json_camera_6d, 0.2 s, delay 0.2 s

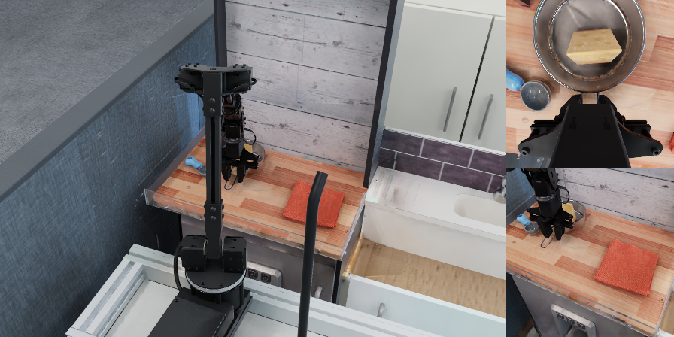R -39 12 1177, 1 76 64, 97 14 -18, 19. Camera 767, -1 -78 -62
{"arm": {"position": [-0.039, 0.012, 1.177], "rotation": [0.230, -0.629, 0.743, 0.973, 0.145, -0.179], "gripper": 0.019}}

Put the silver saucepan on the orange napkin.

{"arm": {"position": [-0.022, -0.004, 1.141], "rotation": [0.176, -0.625, 0.760, 0.984, 0.110, -0.138], "gripper": 0.000}}
